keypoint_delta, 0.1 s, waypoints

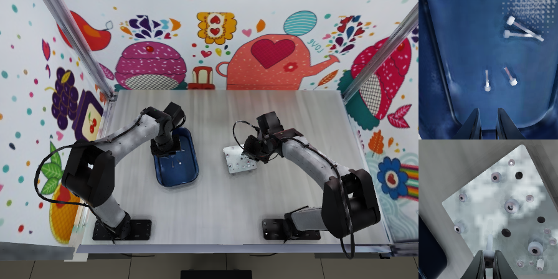R 145 813 357, -43 89 18, 82 47 -33, 10. L -146 819 354, 2 100 -3, 98 -1 20, 14. Camera 901, 1 89 46, 100 -1 0

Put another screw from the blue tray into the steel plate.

R501507497509506491494497497 L501502501490500502499498504
